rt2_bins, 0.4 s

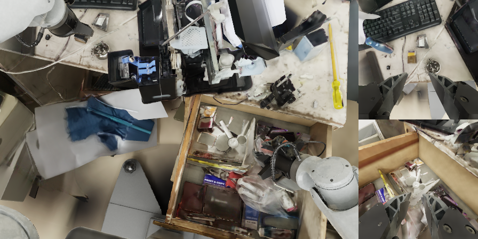R 342 -202 -32, 38 49 -78, 78 -62 -1, 28. L 503 370 100, 30 8 -95, -8 -99 -11, 47. Camera 113 -19 786, 30 8 -95, 24 -97 0

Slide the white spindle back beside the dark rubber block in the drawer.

0 148 157 84 111 146 100 170 128 128 128 128 128 128 100
